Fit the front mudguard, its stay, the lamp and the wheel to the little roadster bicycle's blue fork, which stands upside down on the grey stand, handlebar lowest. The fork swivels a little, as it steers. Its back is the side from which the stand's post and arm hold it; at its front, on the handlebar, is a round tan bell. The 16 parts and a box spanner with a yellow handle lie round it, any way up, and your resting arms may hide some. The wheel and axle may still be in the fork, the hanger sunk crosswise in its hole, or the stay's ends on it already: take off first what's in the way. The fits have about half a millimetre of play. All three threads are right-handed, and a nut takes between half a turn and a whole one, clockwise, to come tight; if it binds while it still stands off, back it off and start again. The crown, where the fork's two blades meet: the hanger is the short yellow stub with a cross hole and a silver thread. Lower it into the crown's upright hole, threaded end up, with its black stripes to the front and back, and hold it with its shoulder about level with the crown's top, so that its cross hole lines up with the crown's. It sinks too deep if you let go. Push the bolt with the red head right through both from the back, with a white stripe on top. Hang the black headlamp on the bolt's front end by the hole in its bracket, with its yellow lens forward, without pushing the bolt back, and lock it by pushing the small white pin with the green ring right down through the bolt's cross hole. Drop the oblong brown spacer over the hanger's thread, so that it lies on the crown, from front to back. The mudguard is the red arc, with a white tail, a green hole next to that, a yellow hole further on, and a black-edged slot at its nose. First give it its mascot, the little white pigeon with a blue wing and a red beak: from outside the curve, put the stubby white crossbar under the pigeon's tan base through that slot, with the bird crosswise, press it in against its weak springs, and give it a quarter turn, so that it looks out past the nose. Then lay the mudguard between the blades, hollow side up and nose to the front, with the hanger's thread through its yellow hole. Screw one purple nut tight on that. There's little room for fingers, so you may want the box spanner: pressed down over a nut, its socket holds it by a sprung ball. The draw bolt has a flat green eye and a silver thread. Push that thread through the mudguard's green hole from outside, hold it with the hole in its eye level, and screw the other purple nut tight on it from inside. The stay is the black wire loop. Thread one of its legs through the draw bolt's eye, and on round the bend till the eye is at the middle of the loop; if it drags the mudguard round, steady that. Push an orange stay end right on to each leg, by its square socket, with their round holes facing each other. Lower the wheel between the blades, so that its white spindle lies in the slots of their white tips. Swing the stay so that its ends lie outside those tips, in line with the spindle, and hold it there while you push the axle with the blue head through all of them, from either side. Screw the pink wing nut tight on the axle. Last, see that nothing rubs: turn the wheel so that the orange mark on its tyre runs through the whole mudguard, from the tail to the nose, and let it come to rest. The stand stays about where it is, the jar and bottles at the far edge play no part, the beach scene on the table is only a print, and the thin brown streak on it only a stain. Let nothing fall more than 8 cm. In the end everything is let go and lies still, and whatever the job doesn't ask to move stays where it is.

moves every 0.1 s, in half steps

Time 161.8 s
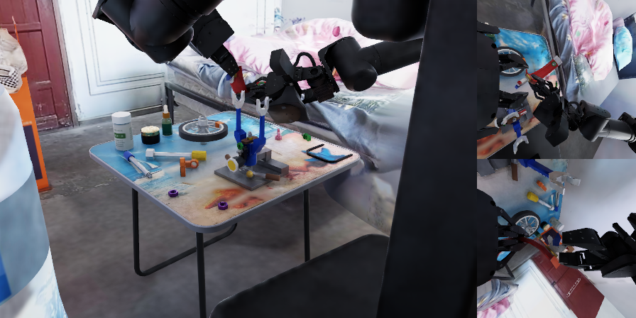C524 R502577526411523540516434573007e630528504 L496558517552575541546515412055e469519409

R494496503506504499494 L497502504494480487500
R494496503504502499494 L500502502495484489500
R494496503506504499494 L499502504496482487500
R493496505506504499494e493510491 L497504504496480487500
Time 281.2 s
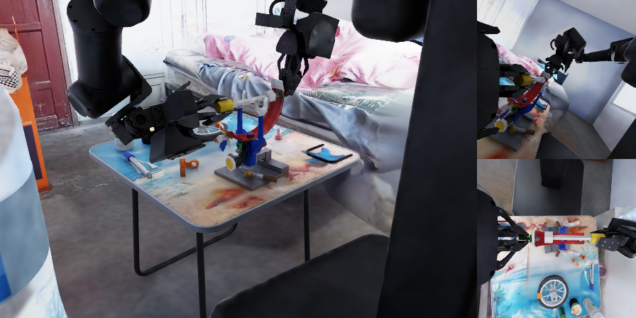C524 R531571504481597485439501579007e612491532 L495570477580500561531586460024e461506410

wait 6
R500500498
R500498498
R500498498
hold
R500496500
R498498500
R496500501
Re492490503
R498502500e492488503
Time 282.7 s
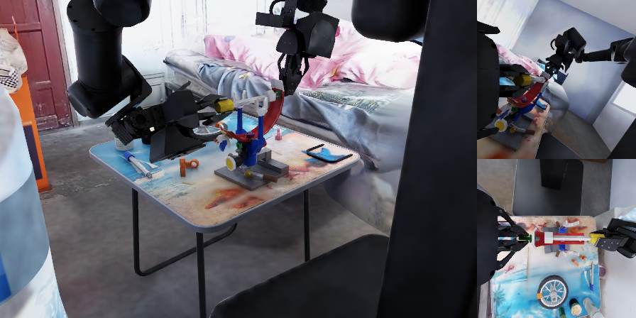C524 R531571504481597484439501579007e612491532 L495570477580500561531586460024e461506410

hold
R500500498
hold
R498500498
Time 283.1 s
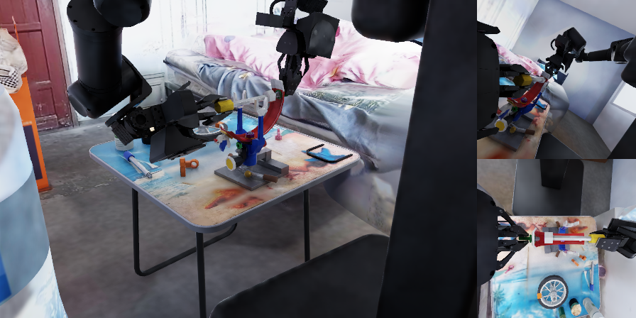C524 R531571504481597484439501579007e612490533 L495570477580500561531586460024e461506410

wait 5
R498500500
hold
R498500500
hold
R498500500
hold
hold
hold
hold
L504500503
L505500505
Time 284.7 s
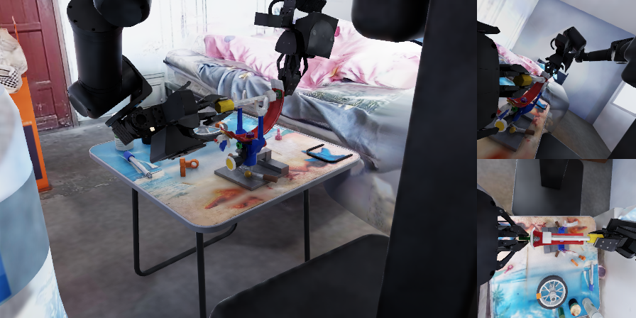C524 R531571503481597484439501579007e611490533 L495570477580500561531586459024e461506410

L503498504
L505498505
L505498505
L505498505500498500490
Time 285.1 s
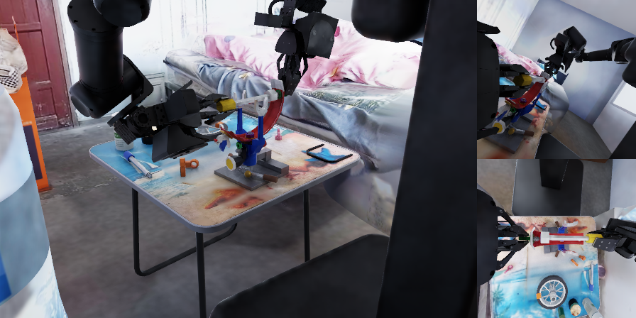C524 R531571503481597484439501579007e611490533 L496570478579500561531586459024e461506410

L503500504
L505500505
L505500505
L506500503
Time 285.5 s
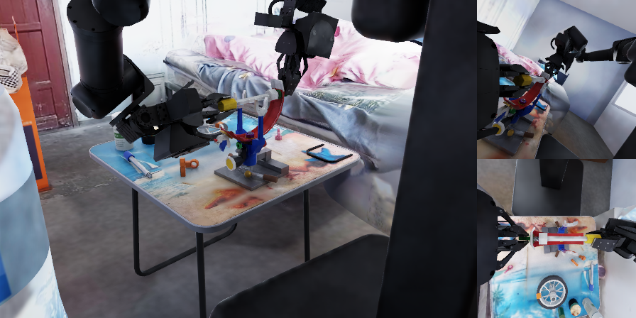C524 R531571503481597484439501579007e611490532 L496570478579500561532586460024e461506410

L506500503
L504500503
L504500503
L505500505
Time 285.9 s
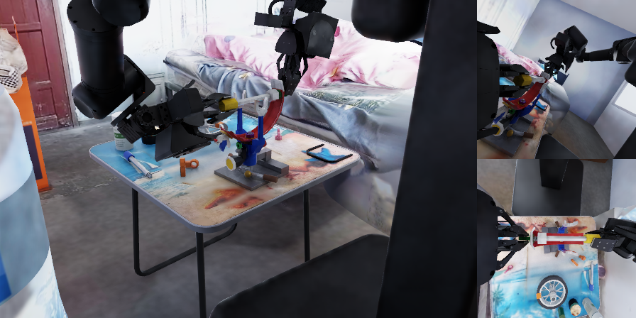C524 R531571503481597484439501579007e611490532 L497570479579500561532586460024e461506410

L507500505
L507500505
L500500500
hold
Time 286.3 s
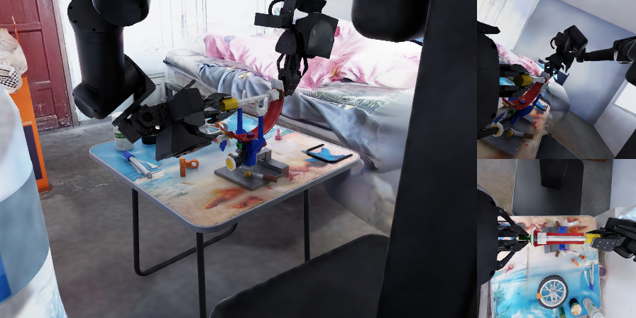C524 R531571504481597485439501579007e611490532 L497570479579500561531586460024e461506410

hold
hold
hold
L502502502513500512490
L502502502523500521490
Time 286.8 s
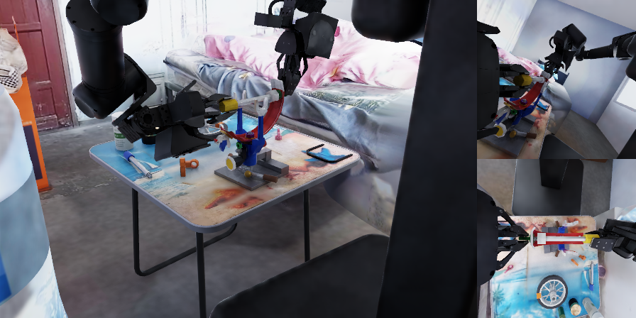C524 R531571504481597485439501579007e611490532 L497570479579501562527590465024e459505408

L502496502540502532490
L502496500553502541490
L504496501557502544490
L506496499555500542490
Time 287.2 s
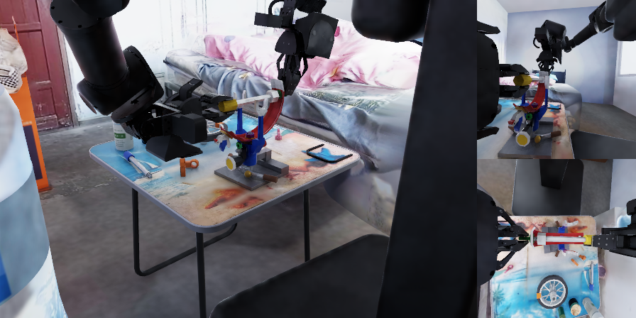C524 R531571504481597485439501579007e611490532 L497570480579501561498600501024e455501399

L506496499555500542490
L506498497555500542490e492494469
L504498499555500544490e497498477
L503500496555502544490
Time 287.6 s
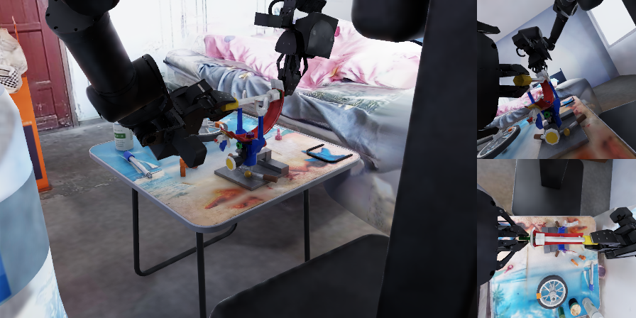C524 R531571503481597484439501579007e611490532 L497569480579501561468586540024e454501392

L506502499555500544490
L508504499555500544490
L506504499553500541490
L504504497555500542490
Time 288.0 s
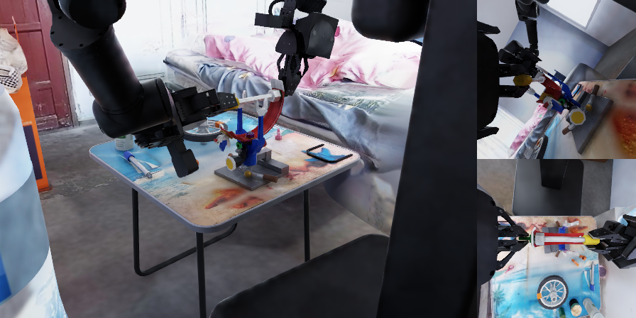C524 R531571504481597485439501579007e611490532 L498569480579501561449555566024e456504389

L504504497555500544490
L503506496555500544490e516526518
L500506498555500542490e519530527
L501508496553500543490
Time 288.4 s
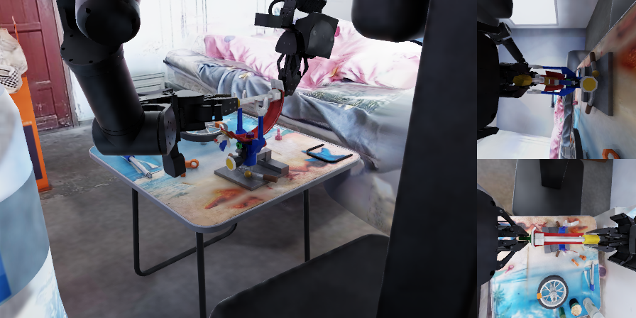C524 R531571504481597485439501579007e611490532 L499568479579501561439506579024e459510392

L500506498553498543490
L498508498555500544490
L496508499544500536490
L496506499533500527490
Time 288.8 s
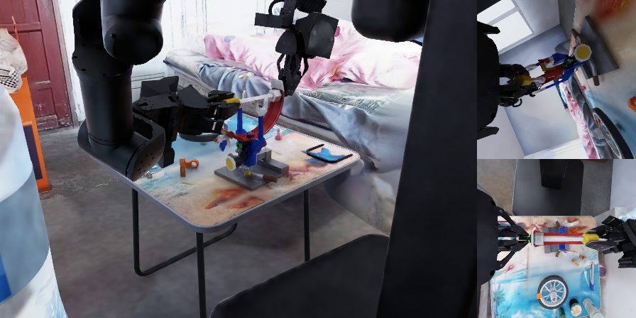C524 R531571504481597485439501579007e611490532 L499569479579501561445456572024e465518398

L494506499516498514490
L496506501503498504490
L496504501
L496504501
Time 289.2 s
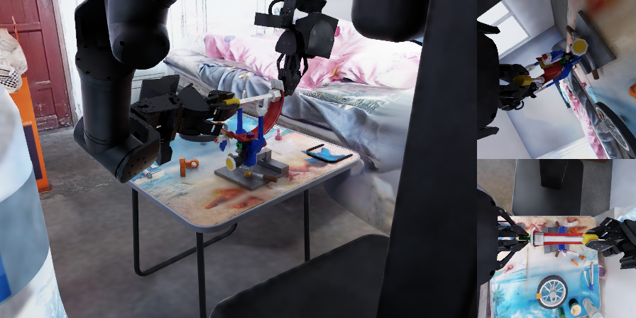C524 R531571504481597484439501579007e611490532 L499569479579501561447451569024e466519399

L500500500
hold
hold
hold
